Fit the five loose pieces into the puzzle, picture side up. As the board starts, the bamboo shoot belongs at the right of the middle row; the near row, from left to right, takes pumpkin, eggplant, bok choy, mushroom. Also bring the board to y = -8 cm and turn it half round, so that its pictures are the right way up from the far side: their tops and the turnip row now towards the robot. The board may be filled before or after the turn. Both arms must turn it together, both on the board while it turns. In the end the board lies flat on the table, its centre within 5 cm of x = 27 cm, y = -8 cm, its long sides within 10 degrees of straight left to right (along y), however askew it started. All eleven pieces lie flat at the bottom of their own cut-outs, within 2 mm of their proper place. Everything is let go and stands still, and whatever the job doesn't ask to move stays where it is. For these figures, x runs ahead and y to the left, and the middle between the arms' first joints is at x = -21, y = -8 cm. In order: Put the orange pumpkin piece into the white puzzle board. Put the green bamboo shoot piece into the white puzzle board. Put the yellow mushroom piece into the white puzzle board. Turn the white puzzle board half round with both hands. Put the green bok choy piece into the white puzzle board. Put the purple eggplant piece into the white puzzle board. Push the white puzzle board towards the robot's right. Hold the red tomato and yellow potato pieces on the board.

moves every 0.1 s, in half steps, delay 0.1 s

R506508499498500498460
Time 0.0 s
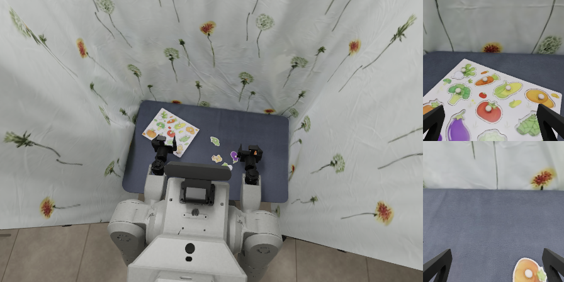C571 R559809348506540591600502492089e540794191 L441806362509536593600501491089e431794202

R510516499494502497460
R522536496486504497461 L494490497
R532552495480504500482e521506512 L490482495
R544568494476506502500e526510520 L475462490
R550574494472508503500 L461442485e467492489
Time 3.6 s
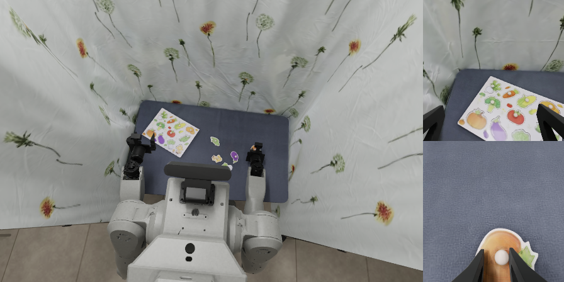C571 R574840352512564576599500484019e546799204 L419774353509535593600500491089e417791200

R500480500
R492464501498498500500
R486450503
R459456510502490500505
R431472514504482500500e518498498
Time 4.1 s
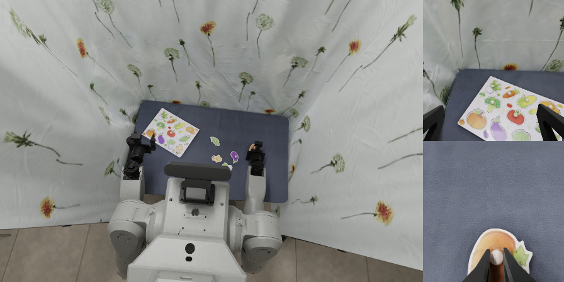C571 R571834352511564576599500485013e547799204 L419774353509535593600500491089e417791200

R397488517502474500500
R389494520502472498500
R380494523504470500500
R378494525504470500500
R382496525504470500500
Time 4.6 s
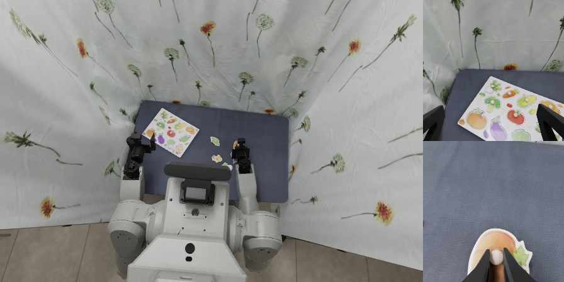C571 R543831356493563577600501508013e550799206 L419774353509535593600500491089e417791200

R380494527504470500500
R382492529504470500500
R380492529504470500500
R380492529504470500500
R380494529504470500500
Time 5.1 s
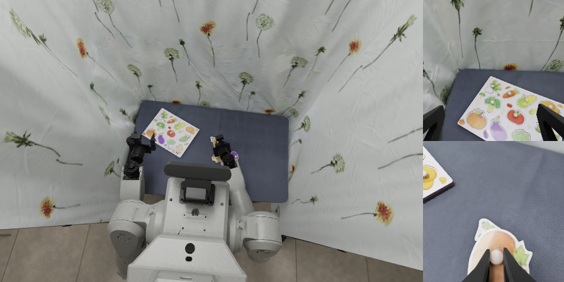C571 R511831361472562574594501535013e552802216 L419774353509535593600500491089e417791200

R378492531504470502500
R380492531504470502500
R380490533504470502500
R374488533504470502500
R374488533506470501500
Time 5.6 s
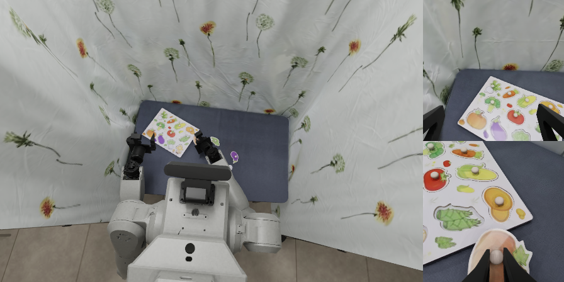C571 R480832366453560564581501559013e550804233 L419774353509535593600500491089e417791200

R372488534506470501500
R374490531504470502500
R372488532502472502500
R371484534504470504500
R366482532504470504500
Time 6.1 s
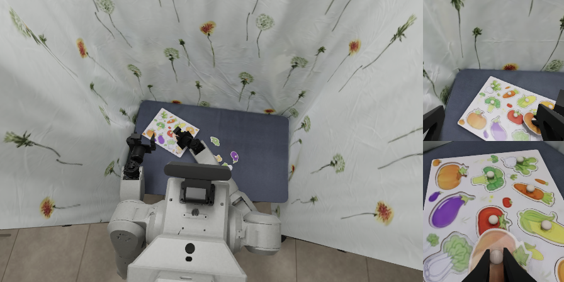C571 R448832371436559550562501578013e542803254 L419774353509535593600500491089e417791200

R370486532504470504500
R368486532504470504500
R382488527502474502500
R394488526502476502500
R427492519502484502500e470466567
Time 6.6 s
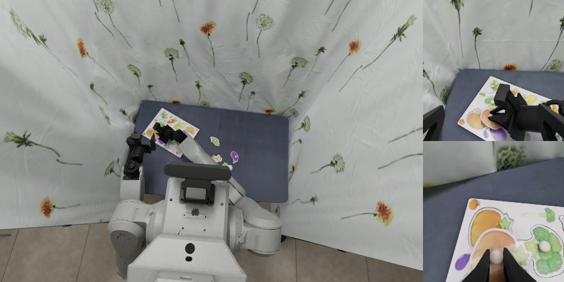C571 R417832377424557533540501592013e528796274 L419774353509535593600500491089e417791200

R453494512502490502500e489474553
R485502511502494498500
R503512516499498494500
R501516508497498494500
R494516505497498494500
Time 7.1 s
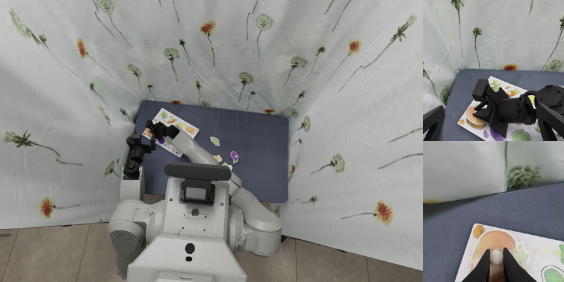C571 R409832379423557528533500594013e524791285 L419774353509535593600500491089e417791200

R494512501497498494500e504488524
R492502501e508488525
R499496506
R507498511
R507502505
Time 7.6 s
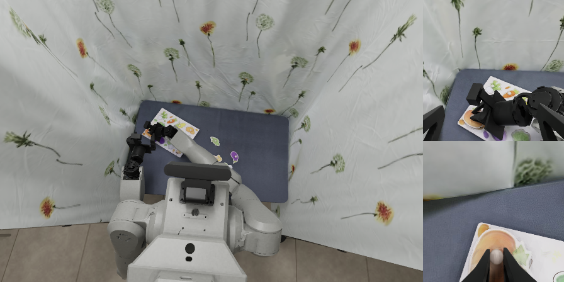C571 R406834378424560525531500595013e524789288 L419774353509535593600500491089e417791200

R504502504
hold
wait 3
R506500495502502504500
R511500493503504506500
R509510493
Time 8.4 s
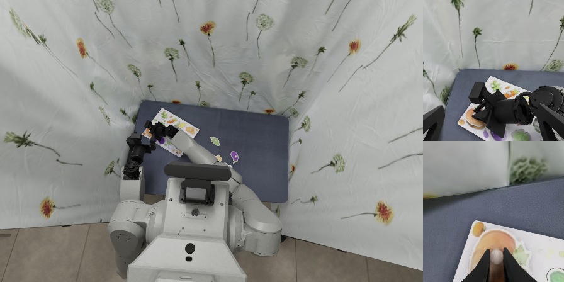C571 R408834379424559527533499594013e525789288 L419774353509535593600500491089e417791200

R501520494498500498500
R496516500497498494500e504490520
R492508501499498494500e504486526
R495502507499496494500
R499506508
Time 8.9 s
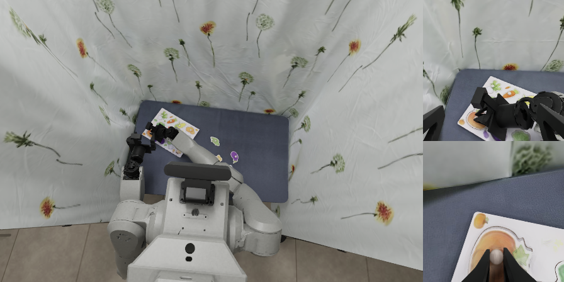C571 R408838378425560526533499594013e526789289 L419774353509535593600500491089e417791200

R498508504
R494506499500498498500
R494502497
R496502496e503496510
R498502496e505496508
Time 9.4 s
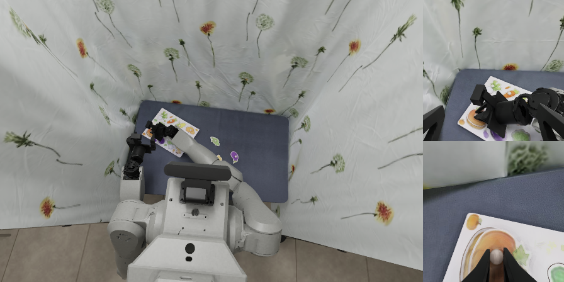C571 R408838380426561526533499595013e526788291 L419774353509535593600500491089e417791200

hold
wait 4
R502502500
R504502500
R504502498500502500500
R504502498
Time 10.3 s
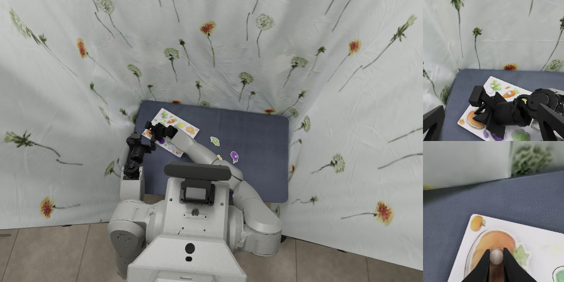C571 R408838379426562526532499595013e526788292 L419774353509535593600500491089e417791200

R502502496
R502504496e513498509
R502504496e511496509
R502504496
hold
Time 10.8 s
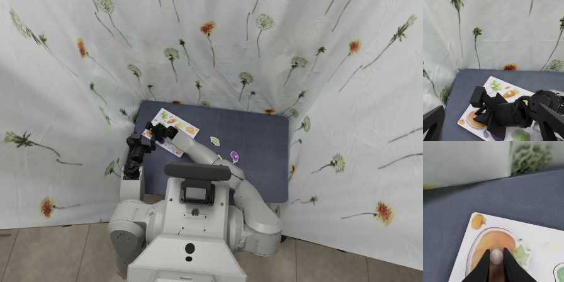C571 R408838379425561526533499595013e528787292 L419774353509535593600500491089e417791200

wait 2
R498500498
R494500499
R494500499
R494502499500502498500
R496502498
R496502498e505494510
R496502498e507496509
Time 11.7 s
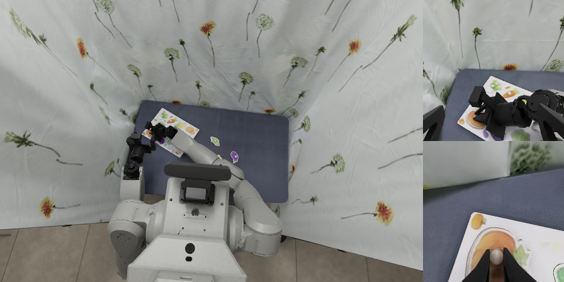C571 R408838379426562527534499594013e528787293 L419774353509535593600500491089e417791200

R498502496
hold
hold
hold
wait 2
R500498500498500500524
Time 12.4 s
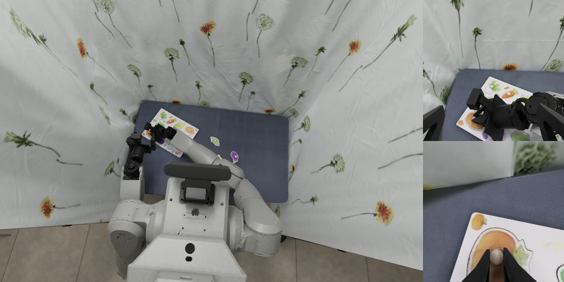C571 R407839378426562527533499594013e528787293 L419774353509535593600500491089e417791200

R500494502498500502524
R500486502500500500516
R500478502
R508468501500496500500
R514458503500494502500
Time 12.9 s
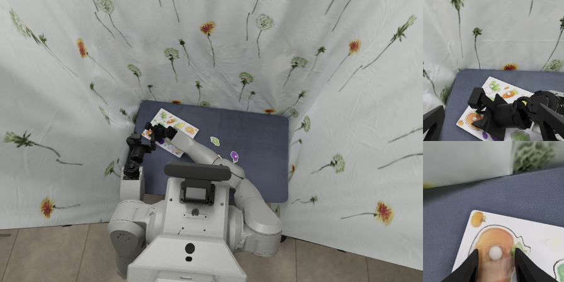C571 R408838378427563526533500594036e530787294 L419774353509535593600500491089e417791200

R547466504500484502500
R575478503502474502500e586480540
R611492506502462502500e611470548
R635498508504454500500
R643496509504454500500
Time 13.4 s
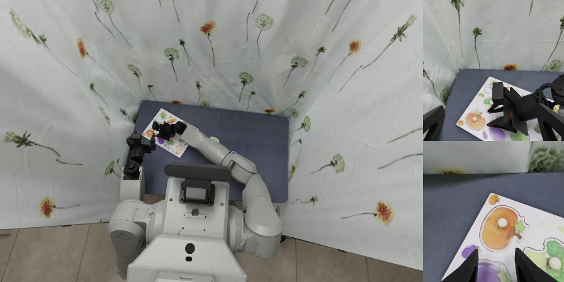C571 R422832374421561505508502600036e546783301 L419774353509535593600500491089e417791200

R639496508504452500500
R630496498502450500500
R622494497504450502500
R624496499502452502500e540472519
R628498496502452502500e531476515
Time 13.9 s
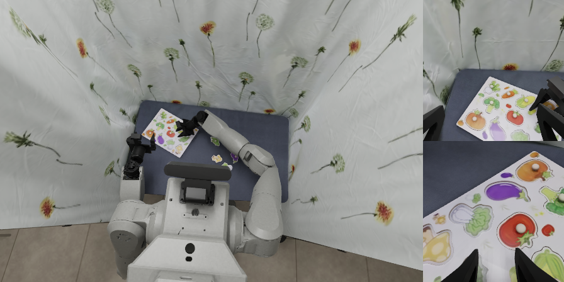C571 R455831373425559471464500593036e565774309 L419774353509535593600500491089e417791200

R628502496500460502500
R630504492500466500500
R630500494500480500500
R630500494500492502500
R632502490
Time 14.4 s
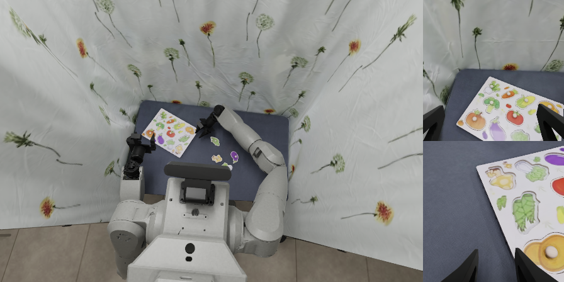C571 R487832371436559450438500578036e576769309 L419774353509535593600500491089e417791200

R629502488
R605508483
R583510485498500502500
R543512484e530486493
R511512487e514486503
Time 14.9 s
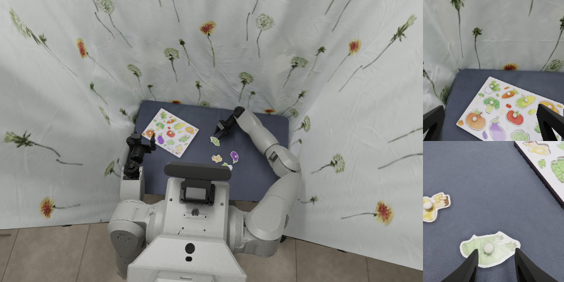C571 R514833368436558450438500579036e592766303 L419774353509535593600500491089e417791200

R497508494
R490496503
R490494503
R492496501e499492508
R492498501e499492508
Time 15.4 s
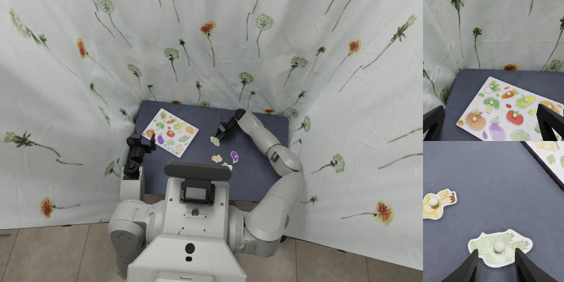C571 R515835366436558449438501579036e594765303 L419774353509535593600500491089e417791200

R494496503
R492496503
R496498500
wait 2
R494506497
R489514493
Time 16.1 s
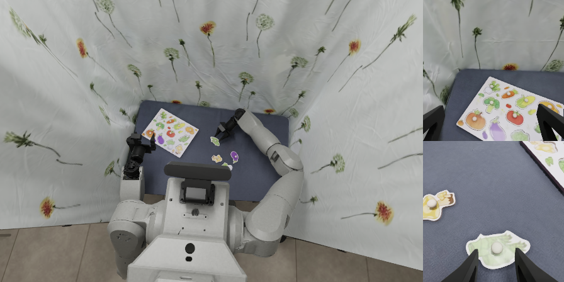C571 R514835367436558449438500578036e594764304 L419774353509535593600500491089e417791200

R487522489
R485524487
R489524485e495498507
R493520487e497494508
R500508496
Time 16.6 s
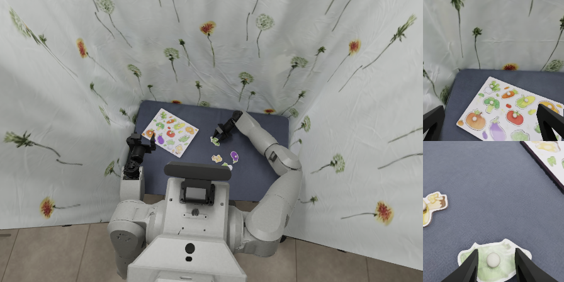C571 R511839364436557449437500578036e593765304 L419774353509535593600500491089e417791200

R503498508
R500498504
hold
hold
hold
R500502500500500500473
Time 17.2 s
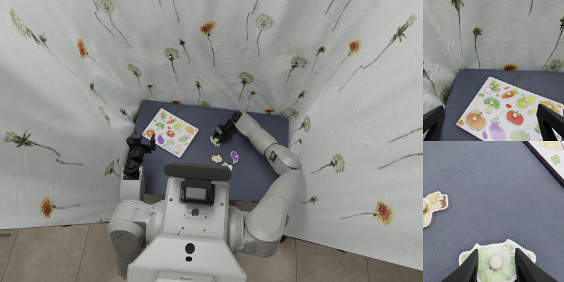C571 R511840364436557449438500578036e593764304 L419774353509535593600500491089e417791200

R502502500500500500473
R502492500500498500485
R500482500
R497468506498504500500
R491456513500510500500
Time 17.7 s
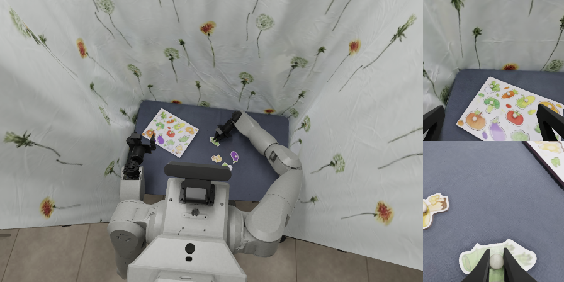C571 R510838364436557449437500578013e593764304 L419774353509535593600500491089e417791200

R475464532500528500505e520486500
R458478546498542502500e512496495
R433492554496558504500
R418504554496568504500
R406510525495572507500
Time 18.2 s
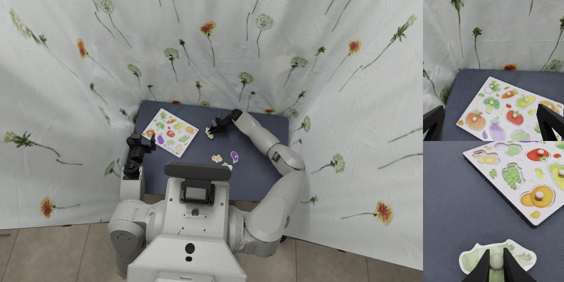C571 R499831377421556476470498595013e596764302 L419774353509535593600500491089e417791200

R404514503495570507500
R405514472495564507500
R438514463494540503500e488554437
R438510459496536504500e478558436
R456510478498534502500
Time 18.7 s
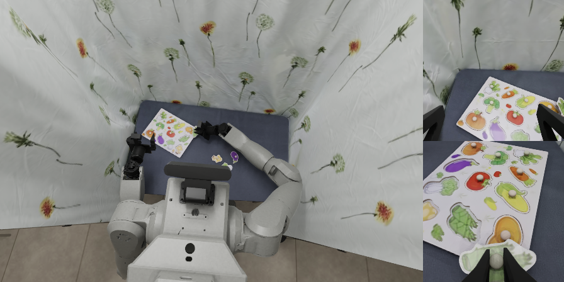C571 R478832378417552521524499597013e594776289 L419774353509535593600500491089e417791200

R445506465498536504500
R448502462496530504500
R438504453497536506500
R448504460496534504500
R452502462498540504500
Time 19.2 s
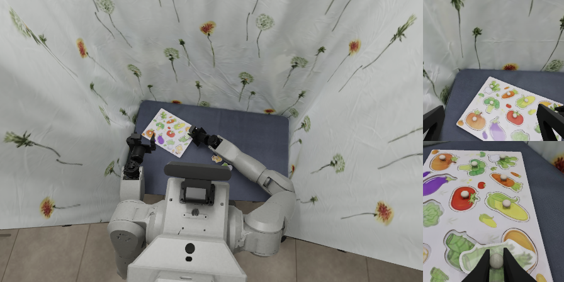C571 R469832375428550549555497584013e587786277 L419774353509535593600500491089e417791200

R467502469496532504500
R467502473498538504500
R474506476496532502500e438540439
R483500487496540502500e422542433
R485502485496548502500
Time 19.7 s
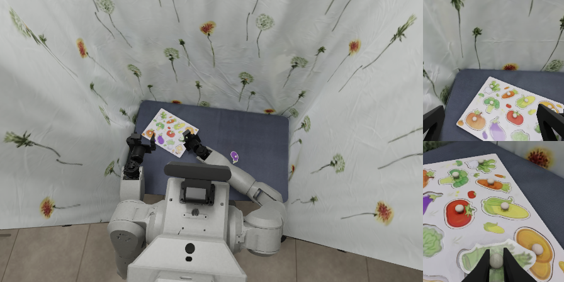C571 R464832372448549570580498560013e574796263 L419774353509535593600500491089e417791200

R487504487498538502500
R480504484496522504500
R493506495496512502500
R506508503496508498500
R504514500494506499500
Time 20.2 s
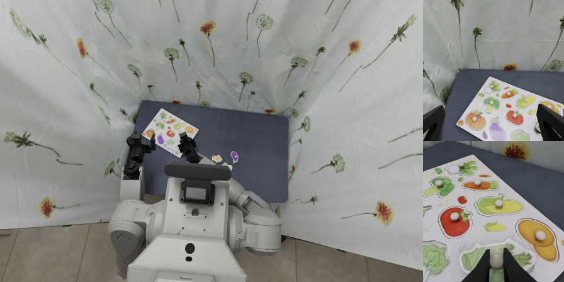C571 R461831370466549580592500539013e560802253 L419774353509535593600500491089e417791200

R502516498494506497500
R496514496494504499500
R493512495
R498508496
R502506498
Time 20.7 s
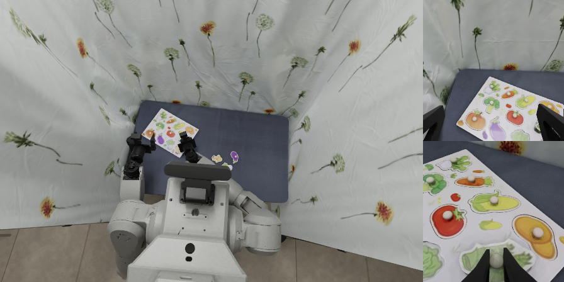C571 R462833370470552580593500536013e558802253 L419774353509535593600500491089e417791200

R502504498
R502504498
R502504498
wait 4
R498500502499500494500
R496500504499500490500
R496504504497504492500
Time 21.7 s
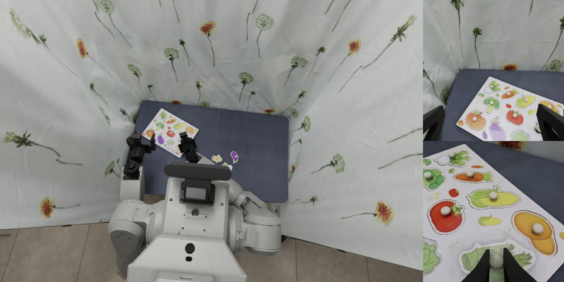C571 R462835370471554579594498535013e558802253 L419774353509535593600500491089e417791200

R494504505496506496500
R492508499496506498500
R494508501496506498500
R498512498496504498500
R498510496494504499500
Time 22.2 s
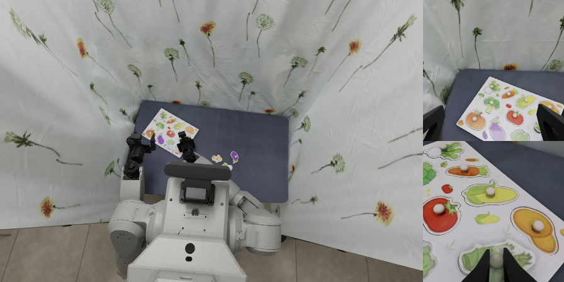C571 R462837370477558578595495531013e554803253 L419774353509535593600500491089e417791200

R498508498
R498506500
R498506498
R500506498e491502493
R500506498
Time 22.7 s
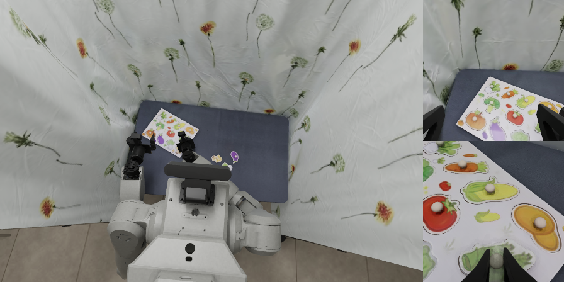C571 R462838370478559578595496530013e552803253 L419774353509535593600500491089e417791200

R500506498
R498504498
hold
hold
R502496500498502504524
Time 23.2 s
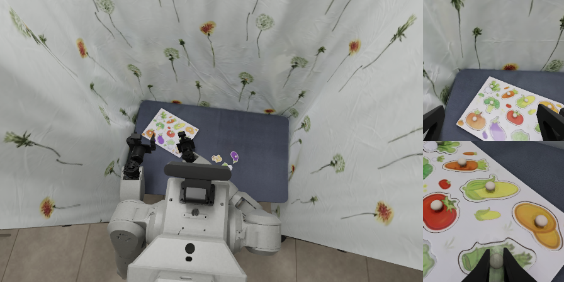C571 R462838370479559577595496530013e551803252 L419774353509535593600500491089e417791200

R500494500497502508524
R500488500499500506516
R498482500
R504472496500500502500
R509466491
